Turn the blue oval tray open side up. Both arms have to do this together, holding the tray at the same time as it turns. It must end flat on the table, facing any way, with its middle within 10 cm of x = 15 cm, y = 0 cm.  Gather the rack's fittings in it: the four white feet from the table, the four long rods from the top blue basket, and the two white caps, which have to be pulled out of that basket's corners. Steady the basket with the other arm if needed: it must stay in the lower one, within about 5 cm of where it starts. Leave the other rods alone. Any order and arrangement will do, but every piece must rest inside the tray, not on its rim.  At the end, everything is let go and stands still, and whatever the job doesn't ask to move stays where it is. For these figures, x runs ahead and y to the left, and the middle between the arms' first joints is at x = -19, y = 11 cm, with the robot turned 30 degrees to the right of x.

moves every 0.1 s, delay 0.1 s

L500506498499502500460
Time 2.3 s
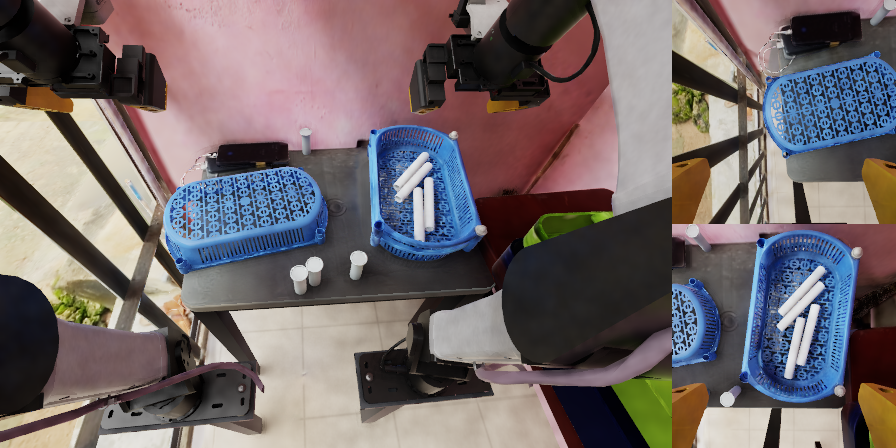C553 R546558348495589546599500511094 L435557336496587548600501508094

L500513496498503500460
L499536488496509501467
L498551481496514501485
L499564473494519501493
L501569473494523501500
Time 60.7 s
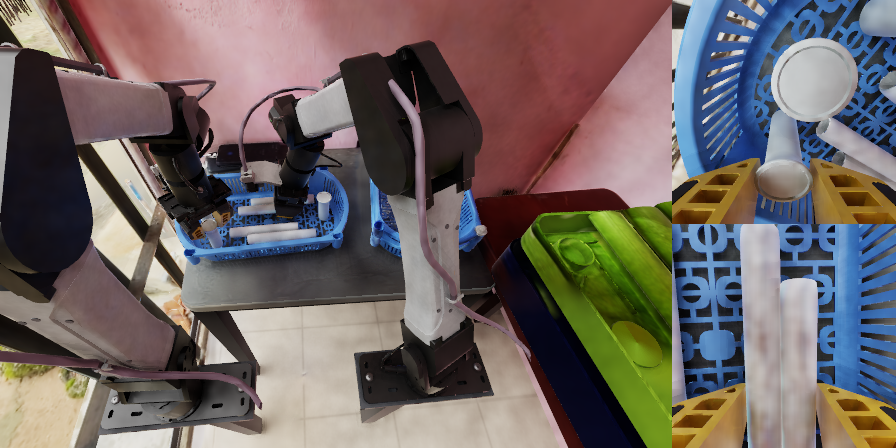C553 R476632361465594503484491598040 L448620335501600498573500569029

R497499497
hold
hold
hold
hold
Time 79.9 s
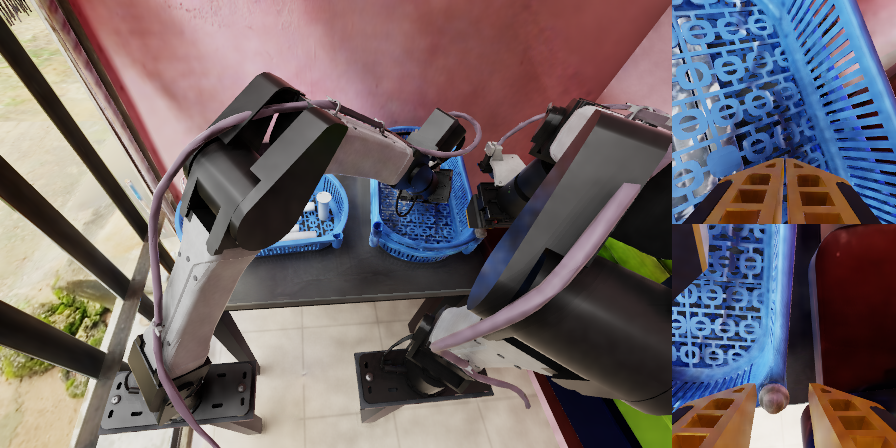C553 R575608336502596528600497503032 L560618364551573546585466460000

R494516492495500503500 L495517498
R494515493496500503500 L494516497
R494515493496500503500 L493514496
R494515493496500503500 L494513496
R495512494496500502500 L494512496
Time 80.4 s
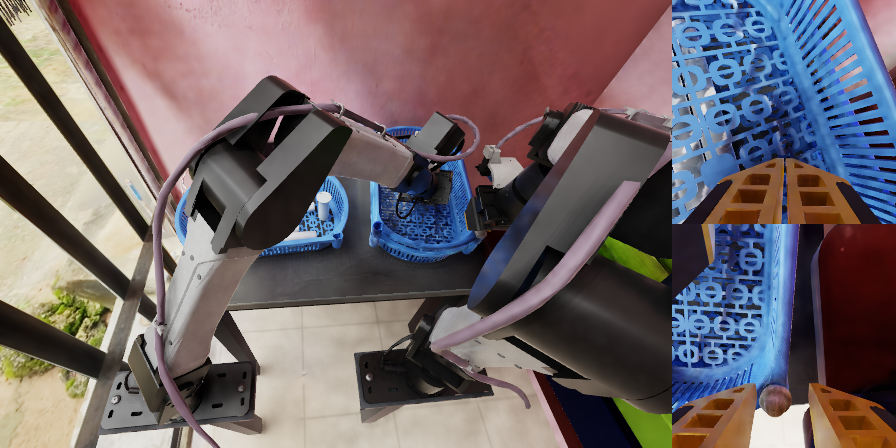C553 R574609336501596527600498503032 L560620365552572546585466459000

R497506497 L495509498
R499503499 L497505499
L498503500
L499502501
hold
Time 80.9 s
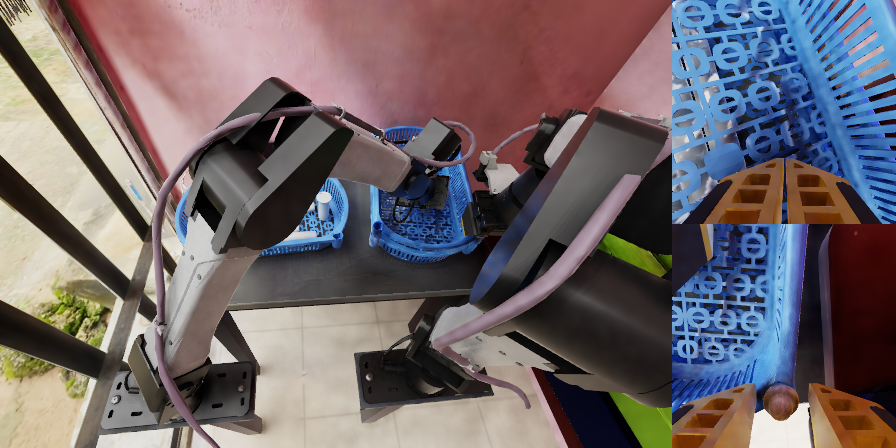C553 R574611335500597525600499503032 L559622364551573545585466460000

hold
hold
hold
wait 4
R499501499500500500478 L500501500
R499501499500500500478 L500504500
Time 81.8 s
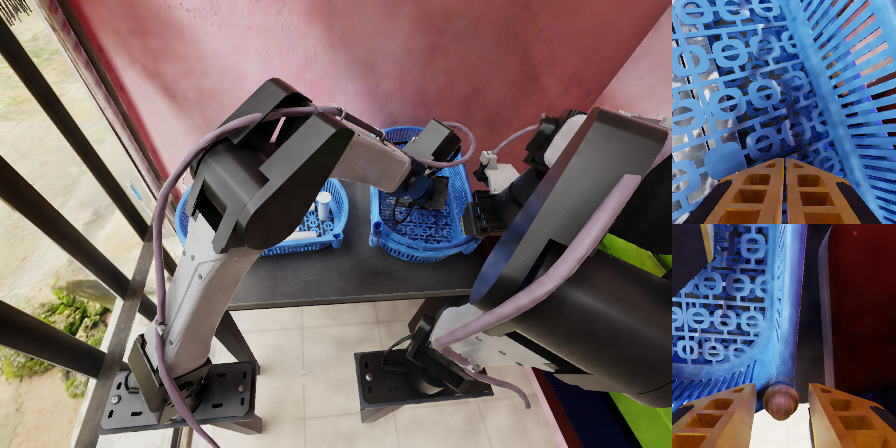C553 R574611335500597525600500503027 L559623364551573545585466460000

R500502498499500500489 L498509498499500501500
R500502498499499500490 L495514496498500503500
R500501498499499500490 L494515495497500503500
R500500499 L494516495497500504500
R500499499 L494516495497500504500
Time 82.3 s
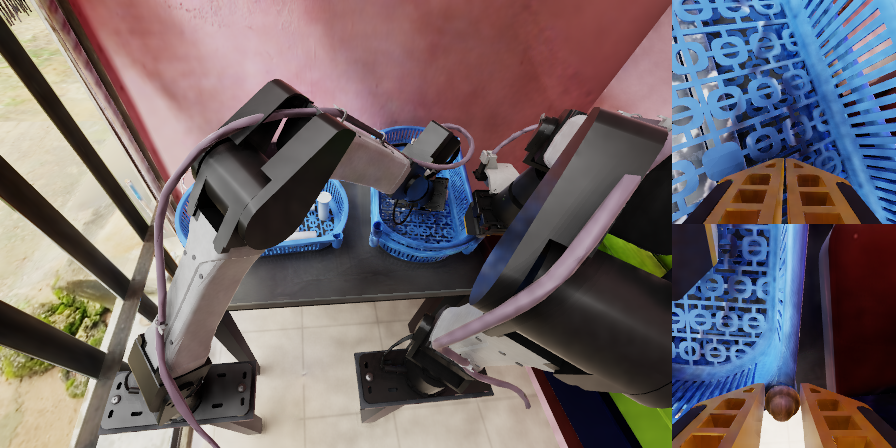C553 R574611335499597526600500502021 L559623364551573545585466460000

R501498500500499499490 L494515495497500504500
R501497501 L494515495497500504500
R501496502501499499490 L494515495497500504500
R502490503 L494516495497500504500
R502485503 L494515495497500504500
R502476503 L494515495497500503500
R503468505503499498490 L494515495497500503500
R503466506504499498490 L494515496497500503500
R505468508505499497490 L494515496497500504500
R505472510506499496490 L494514496497500504500
R506476510507499496490 L494514496498500503500
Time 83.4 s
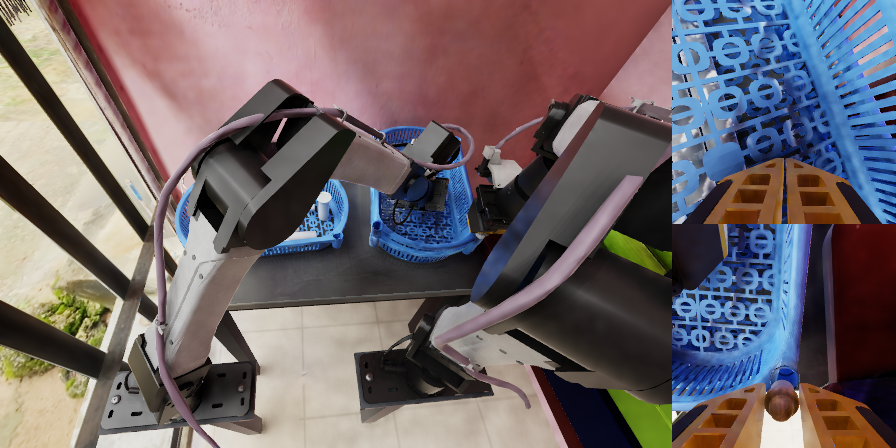C553 R573607333498598521600502502020 L559624364551573545585466460000

R505478509506499497490 L495513497498500503500
R504479509506499497490 L494515496497500504500
R504479509506499497490 L494514496497500503500
R504479509506499497490 L495514497498500503500
R503482508506499497490 L494514496498500503500
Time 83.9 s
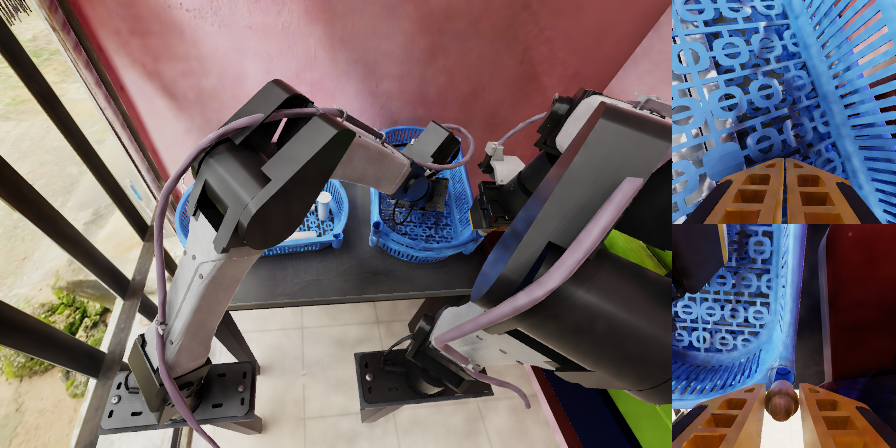C553 R574605334499597523600501502020 L559624364551573545585466460000

R501488505504499498490 L494514496497500504500
R500494502 L494515496497500504500
R499498501 L494514496498500503500
L495513497498500503500
L494515496497500504500
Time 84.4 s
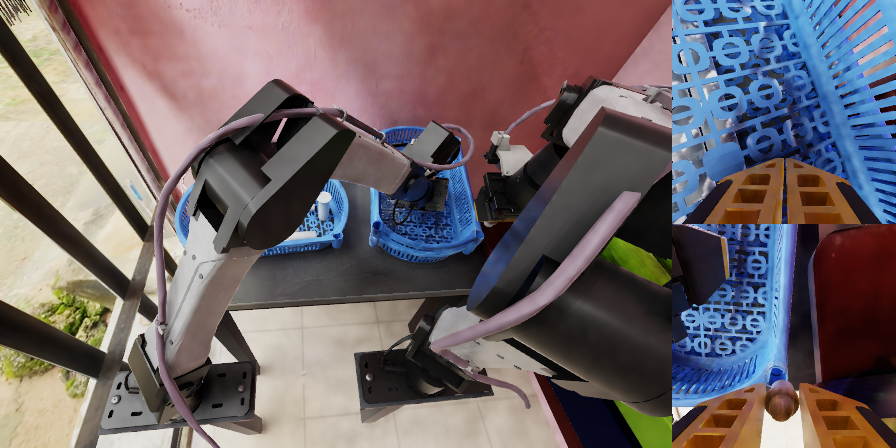C553 R575602336501596526600498503020 L559624364551573545585466460000

L494514496497500503500
L495514497498500503500
L496508498
L497503499499500502500
L500486502500500500500
L502470503501500499500
L500451501
L498432500503500497500
L489414493505500495500
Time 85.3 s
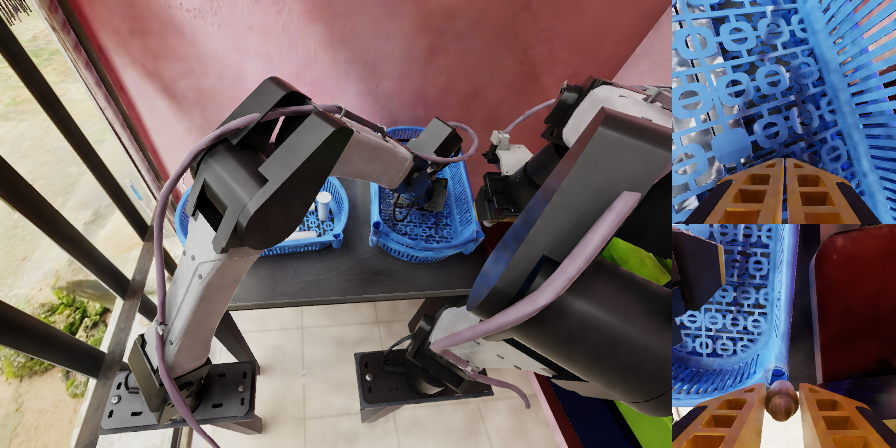C553 R574602336501596526600499503020 L556624361546579540587469462000

L484394491509500491500
R492494502 L469392487510498490500
R483489503 L452409482508497493500
R460492511500499500490 L433442479503495499500
R442498517 L421465482500493502500
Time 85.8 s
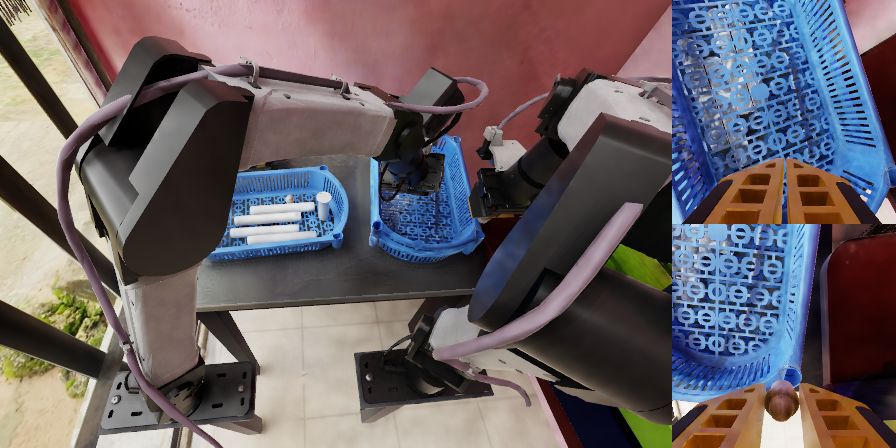C553 R568599338499596527600499508020 L540600350542582539589472464000

R427506519499503501490 L417473482500493503500
R425512519498506501490 L419471482501494503500
R426517517496509500490 L421469481502495502500
R427521517494510499490 L422470481502495502500
R429520521495511498490 L423474480502496503500
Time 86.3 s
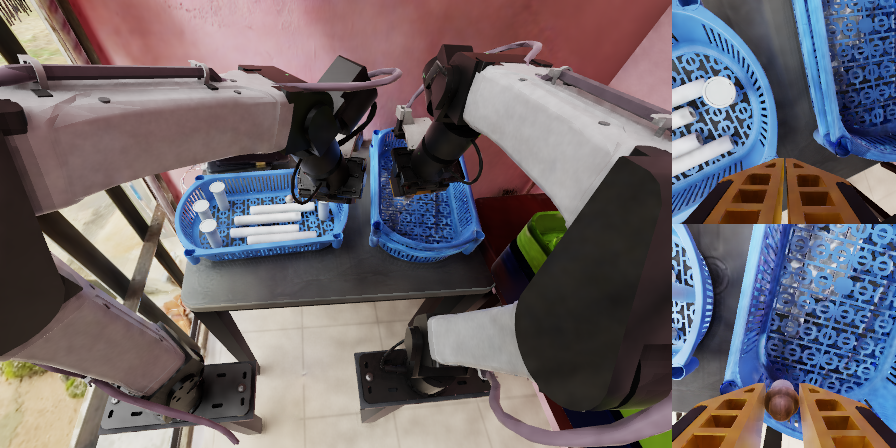C553 R535600346494596527598501520020 L506599340527590534595481476000

R428513527499511498490 L423476480502496504500
R428511528500510498490 L423478479502497504500
R427512529500509498490 L423479479502498505500
R426523529500508498490 L423481479502499505500
R425532529500507498490 L424482480503500506500
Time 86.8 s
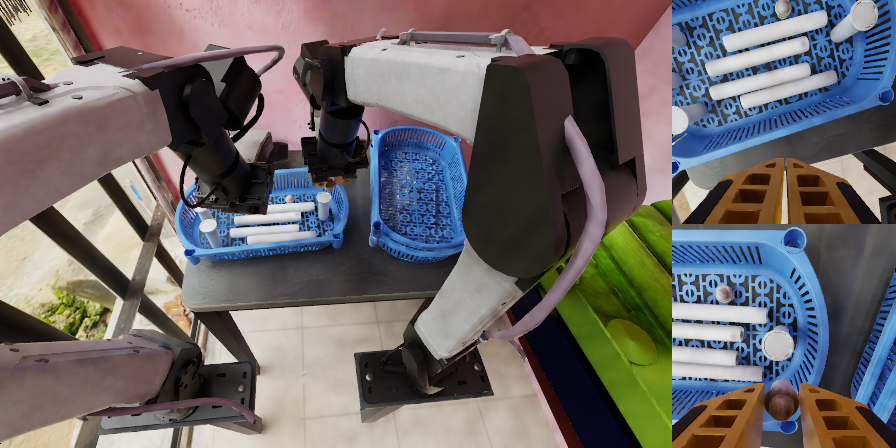C553 R496604356493597524598502521020 L467596327512596525599490491000

R426547527500506497490 L427484480503501507500
R427557527500505497490 L430485480503503508500
R447559521500505497490 L446486486504505507500
R465556516500505497490 L461484492506507506500
R488539510501505496490 L480483500508507505500
